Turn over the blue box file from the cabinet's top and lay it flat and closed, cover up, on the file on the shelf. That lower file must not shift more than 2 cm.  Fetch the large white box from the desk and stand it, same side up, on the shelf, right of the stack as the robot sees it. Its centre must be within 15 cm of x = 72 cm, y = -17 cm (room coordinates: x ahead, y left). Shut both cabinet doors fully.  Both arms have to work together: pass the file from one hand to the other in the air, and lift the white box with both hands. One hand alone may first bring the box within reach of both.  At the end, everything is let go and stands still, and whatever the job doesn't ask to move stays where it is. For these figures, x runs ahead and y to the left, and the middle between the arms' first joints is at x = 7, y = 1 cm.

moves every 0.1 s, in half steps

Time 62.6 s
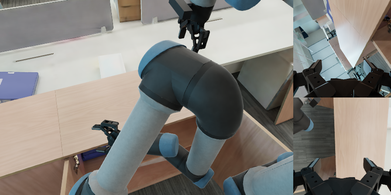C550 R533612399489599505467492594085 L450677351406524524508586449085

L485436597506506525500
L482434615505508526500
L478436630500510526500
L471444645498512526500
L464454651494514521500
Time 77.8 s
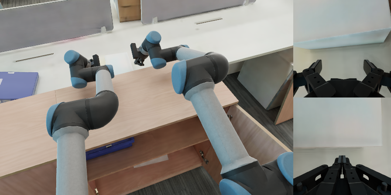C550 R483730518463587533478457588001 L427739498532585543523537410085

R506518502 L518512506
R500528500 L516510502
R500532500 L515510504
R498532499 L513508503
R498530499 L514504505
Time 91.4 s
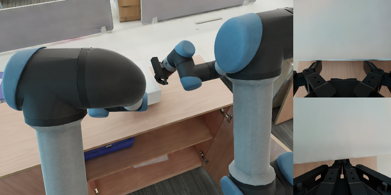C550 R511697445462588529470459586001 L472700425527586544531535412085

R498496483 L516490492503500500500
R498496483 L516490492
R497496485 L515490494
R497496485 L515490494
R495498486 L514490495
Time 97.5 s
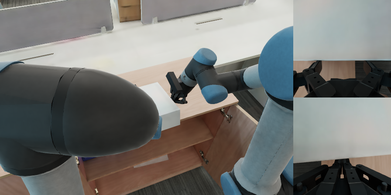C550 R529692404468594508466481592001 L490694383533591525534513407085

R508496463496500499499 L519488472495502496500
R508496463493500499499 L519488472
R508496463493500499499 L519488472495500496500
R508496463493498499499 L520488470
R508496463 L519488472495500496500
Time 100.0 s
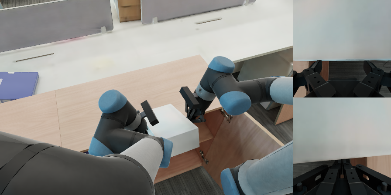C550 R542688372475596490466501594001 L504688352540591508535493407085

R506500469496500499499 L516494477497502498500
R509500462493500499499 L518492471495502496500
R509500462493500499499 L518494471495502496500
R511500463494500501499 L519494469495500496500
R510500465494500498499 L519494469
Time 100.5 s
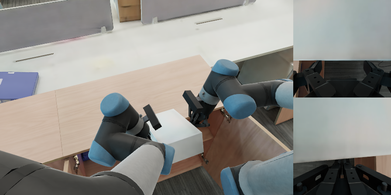C550 R545687366476596487466505594001 L506688346541591504534489407085

R510500465493500499499 L518492471495500496500
R508500463493500499499 L518492471495502496500
R505500471 L514494478
R504512478 L512506484
R503524482497500500499 L511516489500500497500
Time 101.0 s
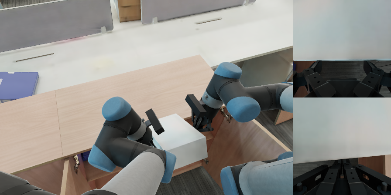C550 R548688360477596483466508594001 L509688340542591501534485407085

R505532481 L513524487
R502530481496500499499 L513526487497500498500
R503530480 L513526487
R503532480494498501499 L511526489
R503532480 L513524487500502497500
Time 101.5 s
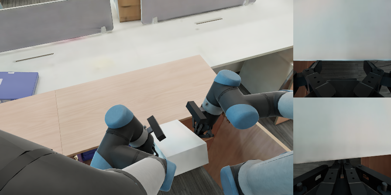C550 R549695357478596481466510593001 L510694337543590500534483408085

R503532480494500501499 L511526489498502496500
R502522484 L510516490
R500524490 L508518496
R496528495 L507522501
R496536495 L506530502
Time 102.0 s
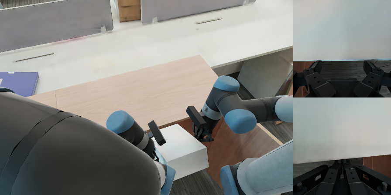C550 R550700356478596480466512593001 L511699336544590499534482408085

R496534495 L506530502
R496534495 L506530502
R498534496 L506530502
R498536496 L506530502
R498534493 L506528502
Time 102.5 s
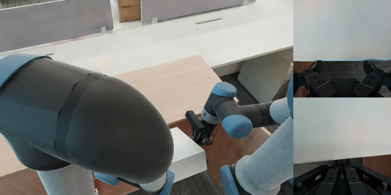C550 R550707357478596480466512593001 L511707336544590499534482408085

R498524493 L506520499
R496522495 L506518502
R496526499502500501499 L506522505503500500500
R494532501 L505530506
R496532499 L504530508
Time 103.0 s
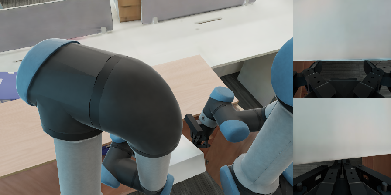C550 R550714357478596481466511594001 L512714337543590499534483408085

R496532499500498503499 L504528508503502500500
R496534499 L504528508
R496534502 L505528509504500501500
R497532500500500503499 L504530508
R496522499 L504520508
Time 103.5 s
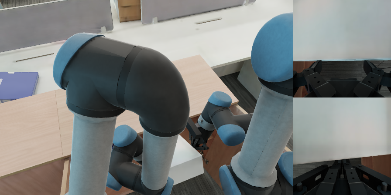C550 R550721359478596482466509593001 L512721338542591501535485408085

R495520504503500502499 L503520510506502499500
R494522508505500504499 L502520517507502501500
R493528512506500505499 L502526520509502502500
R493528509505500504499 L501526521507500501500
R491528511505500504499 L501526518507500501500
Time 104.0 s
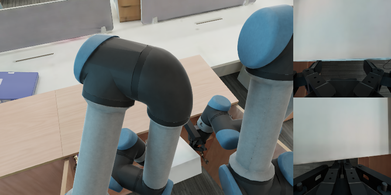C550 R550727362476596487466505594001 L511727341541591505535489407085

R491526511505500504499 L500526520507500501500
R493526512506500505499 L502524520509502502500
R493526512508500503499 L501526521509502502500
R494518508 L503516515507502501500
R494518508503500502499 L503516515
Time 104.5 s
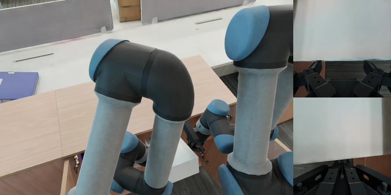C550 R549732365475596492466499594001 L510732344539591509534494406085

R494520511503500502499 L504518518507500501500
R493526515505500504499 L503524522509500502500
R493524515506500505499 L503524522509502502500
R495524516506500505499 L504524521507502501500
R496524515506500505499 L504526521507502501500
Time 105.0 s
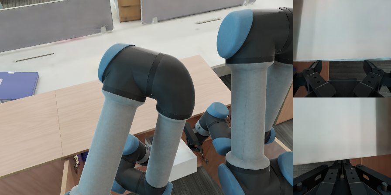C550 R549738369473596496466494594001 L510738348538592513534500406085

R493524515506500505499 L504526521509500502500
R493526515506500505499 L503524522509502502500
R494518511 L505516516506502502500
R498518509503500502499 L508516516
R500520510 L508520516504500501500
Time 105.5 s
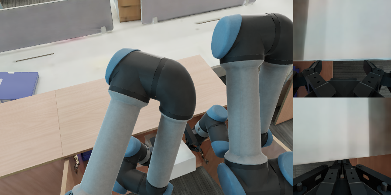C550 R549742372472596500467490594001 L510743352536592517534504406085

R500526513505500504499 L510526520506502499500
R500526513 L510526520507502501500
R500526513505500504499 L510524520507502501500
R500526513505500504499 L508524519507502501500
R499526512505500504499 L510524520506502499500
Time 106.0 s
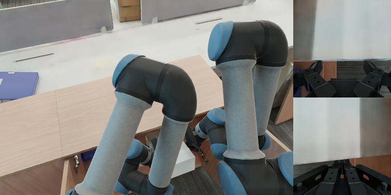C550 R550748376470595504467485593001 L511749356535591521533508406085

R500526513505500504499 L510526520504502501500
R498518509 L506518515
R499518507 L509518515504502501500
R499520507502500501499 L511518516
R501526511503502502499 L511526519506502499500
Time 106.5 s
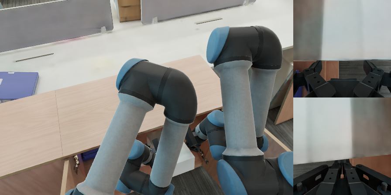C550 R551753379470595507468483593001 L512755359534591523533511406085

R501526511 L511524519506502499500
R501528511504500505499 L511526519507502501500
R501528511 L512524520506502499500
R501528511505500504499 L512526520506502499500
R501526511 L512524520504502501500
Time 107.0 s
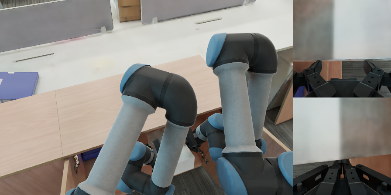C550 R552759382468594510469480593001 L513761363534590525532514406085

R499518507 L509518515
R499518507500500503499 L509516515504502501500
R499522507503502502499 L511520516
R503528510 L512526520506504499500
R501526511503500502499 L512526520506504499500
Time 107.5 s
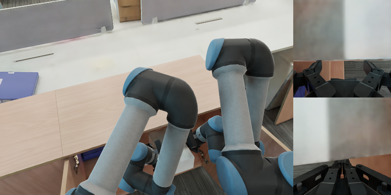C550 R554764385468594513470477593001 L514766366533590527531517407085

R501526511502500504499 L511526519506502499500
R500526510505500504499 L511524519504502501500
R500528510 L511524519504502501500
R501526511503500502499 L512524520504502501500
R499520507 L512518514
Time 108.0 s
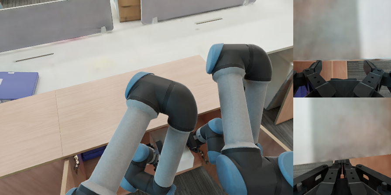C550 R555771389467593516471474592001 L516773370532590530530520407085

R501518506502500504499 L512518514506502499500
R499522507503500502499 L511520516506504499500
R500526510 L512526520506504499500
R499526512503500502499 L511524521504502501500
R499526512504500505499 L510524520
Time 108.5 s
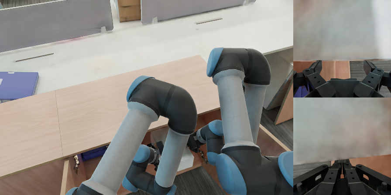C550 R556776393467592519472471591001 L517778374532589533529523407085

R500528510 L512524520504502501500
R500526510503500502499 L512526520
R500526510 L512526520506502499500
R498520506503500502499 L511516516
R497518508 L509514517504502501500
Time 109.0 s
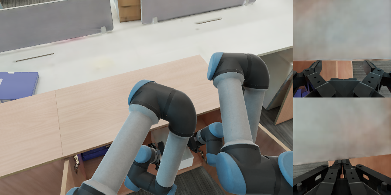C550 R557781396466592522472468591001 L518783378532588535529526408085

R496518512502500504499 L508514522504504501500
R497522518 L508520526504504501500
R495522516502500504499 L508520526
R495522516 L508520526503502500500
R495522516503500502499 L508520526506502499500
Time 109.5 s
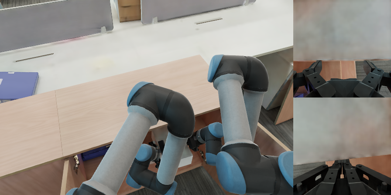C550 R558786401465591524473466590001 L518788383531588536527528408085

R495522516 L508520526
R495520516503500502499 L508520526504502501500
R494514508 L508512519
R493512509 L505510519
R491512515500500503499 L504510524503502500500
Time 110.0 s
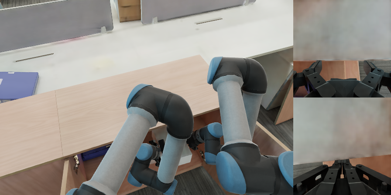C550 R558790406465590526474464589001 L518792388530587538527531409085

R490514523 L504512531
R490514523502500504499 L504512531
R490514520 L504512531503502500500
R488514521502500504499 L504512531
R488514521 L502512530504504498500
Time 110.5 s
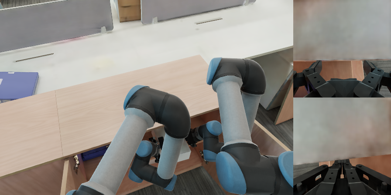C550 R558793412465589528475462589001 L518795395530587540526533409085

R488514521500500503499 L502512530
R489510511 L503510522
R489510511500500503499 L503508522
R488510516 L503508525503502500500
R486512522502500501499 L501508531
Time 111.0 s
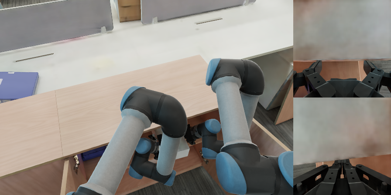C550 R558795418464589530476461589001 L517798401531586541525534409085

R486510522 L501508531
R486508522 L500508533
R487510523500500503499 L501508531503502500500
R486508525 L501508534
R486510525 L501506534
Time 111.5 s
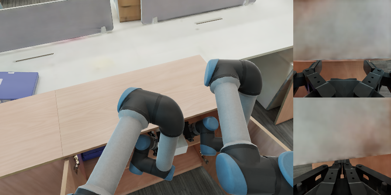C550 R557797424465588531477460589001 L516800408531586542524535410085

R486506512 L503504522
R486506512500498503499 L504504521
R486508515 L502508524503502500500
R487512520500498503499 L501510531
R485512516500500503499 L502510527
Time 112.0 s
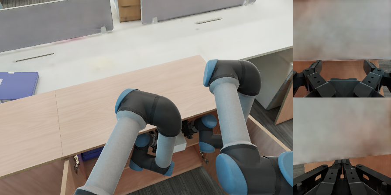C550 R556799430464588532477459588001 L516802413530585542524536410085

R486512512 L502508524
R486512512 L501508521
R487512510 L502506520
R487510507 L504506518501504498500
R488508506502498501499 L503506515
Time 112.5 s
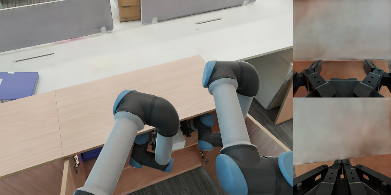C550 R555801434464587533478458588001 L515804418531585543523537410085

R488508503 L505506514
R488508503 L506504512
R488508503 L506504512
R489508501 L504502511
R488506499 L505502509
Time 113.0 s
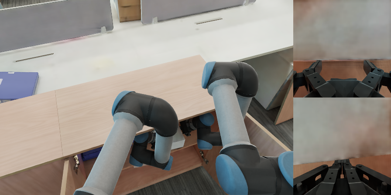C550 R555802437464587534478457588001 L514805420531585543523537410085

R487506497 L505504506
R488508496 L506506505
R488510496 L505504504
R488508496 L506504505
R488508496 L506504505
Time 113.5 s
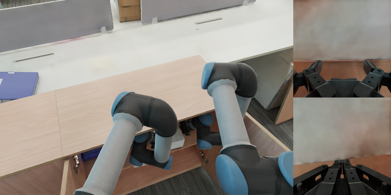C550 R555803438464587534478457588001 L514806421531585543523537410085

R489506494 L506504505
R489508494 L506502502
R489506494 L506502502
R489508494 L505504504
R489508494 L506504505
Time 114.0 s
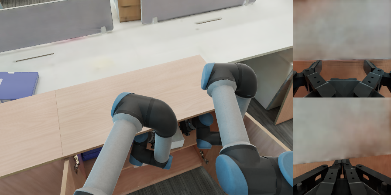C550 R555804439464587534478457588001 L514807422531585543523537410085

R488508496 L505504504
R486508495 L506504502
R488508493 L505504504
R489508494 L506504505
R489506491 L508502503
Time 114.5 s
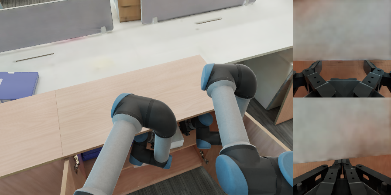C550 R554805439464587534478457587001 L514808423531585543523537410085

R489504491 L507500501
R490504490 L506498499
R490504490 L506498499
R490504490 L507498498
R490504490 L507498498
R490504490 L507498501
R490504490 L507498501
R490504490 L507498501
R490504490 L506498499
R490504490 L507498498
R490504490 L507498498
R490504490 L507498501
R490504490 L507498501
R490504490 L507498501
R490504490 L507498498
R490504490 L507498498
R501504493 L495498496
R514504495 L484498495
R520504498 L478498493
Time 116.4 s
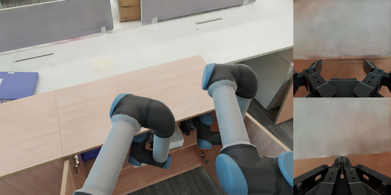C550 R556805440464587534478457587001 L512809423531585542523537410085

R515502487 L488496483
R508500476 L497494475
R505498468 L505494468
R505498468 L505492471
R507498468 L506490472
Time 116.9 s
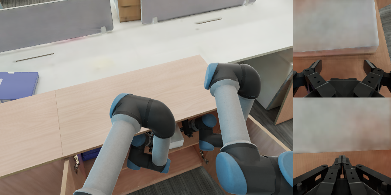C550 R558805436463587533478457587001 L511808417532585542523536410085

R507498468 L505490471
R507500468 L508490471
R507500468 L506490472
R506500476 L506490482
R506498476 L503490482502500501495
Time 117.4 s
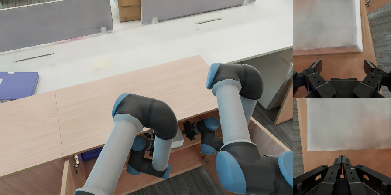C550 R560804431463587533478457587001 L512807410532585542523536410085

R505498474 L503488480502500501495
R507496468 L502486471502498501495
R507496468 L502486471
R507496468497502500499 L504486472
R509498469 L502488474499500502500
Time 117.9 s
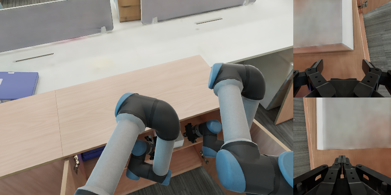C550 R562803425464587533478457588001 L512806403531585543523537410079

R509498469 L502488474
R509496469 L502486471
R504498475 L502488481
R506496476497500498499 L498486483499498502480
R507494475 L495486484498498503480
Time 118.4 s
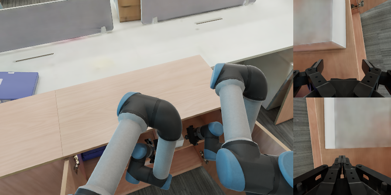C550 R564802420465588532478459588001 L511804397529586541523535409071

R509490472495500496499 L494482475498498503481
R510488475 L494482475498498503500
R510488475495500496499 L491480475
R510488475 L491482475498498503500
R510488475497500498499 L491482475498498503500
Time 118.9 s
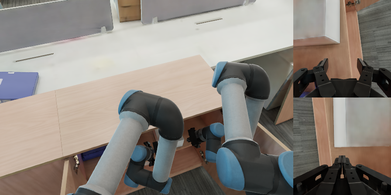C550 R566800414467589530477462590001 L509801390526588539524534409059

R511486476497500498499 L491482475496496505500
R508490481 L495484484
R507488485498502496499 L494484485498498503474
R508486483496502495499 L489482484498498503474
R510482480494502495499 L486480479496496505475
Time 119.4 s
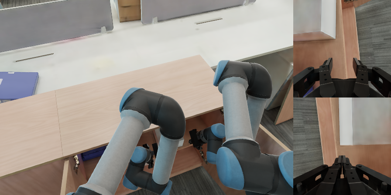C550 R568797409470591527477465591001 L506799385523590537525531408038

R510482480494500495499 L486480479496496505491
R510482480495500496499 L488480480496496505500
R512482479496500495499 L486478479495498504500
R510482480495502496499 L487480477495498504500
R510482480495502494499 L487480477495496504500
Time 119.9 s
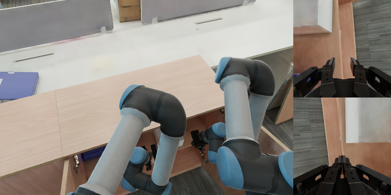C550 R571794405473593524476470592001 L503795379519592534526528408034

R507488488 L491486485
R509486489497500498499 L490484487499498502480
R509482489496500499499 L488482486499498502480
R511478486495502496499 L485478481498496503481
R511478486 L483478482498496503500
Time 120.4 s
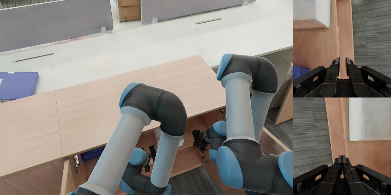C550 R573791402476595521476473593001 L500792376516593532528527408014

R511478486495502496499 L485478481498496503500
R511478486 L485478481496496502500
R511478486495502496499 L485478481496496502500
R512478484495502496499 L483478482496498502500
R507484491 L487484487
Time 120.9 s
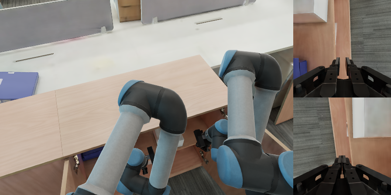C550 R576786399479596518477478595001 L496788370513595529530524408014

R508482493 L486482489499498502489
R508480493498502499499 L485480486499496502489
R512474491 L482474484499496502489
R512476491497502500499 L482474484497496500500
R513476493497502500499 L481474485497496500500
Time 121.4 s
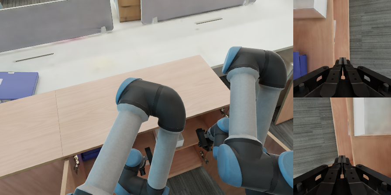C550 R578782397479597516478479595001 L493784366512595527531523408002

R513474493496502499499 L481476482497496500500
R513474493 L481476482499496502498
R512474491497502500499 L481476482497496500498
R506482495 L487482490
R508482496497504500499 L486480492498496499490
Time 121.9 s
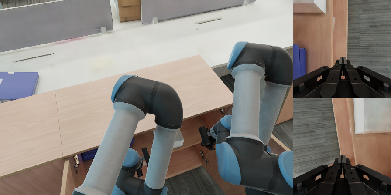C550 R581778395480597514480482596001 L489780363511596525534520408002

R510480497 L485478491
R512474497 L480472487500496500498
R512472497499502502499 L481474488500496497499
R512472497 L481474488
R511472496499504502499 L481474488500496497499
